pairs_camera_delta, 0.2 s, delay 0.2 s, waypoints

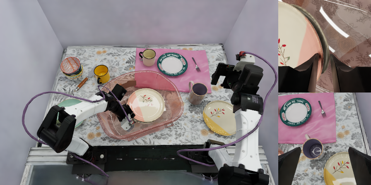R 386 -75 818, 7 -57 82, 99 12 0, 91. L -40 130 974, 62 53 58, -69 72 7, 22. Camera 958, -2 -51 -86

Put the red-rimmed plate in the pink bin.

R: position x=+0 y=+0 z=+0 | L: position x=+9 y=-10 z=-5 rotation rx=+1.7 ry=+2.6 rz=+0.5 grip=+4
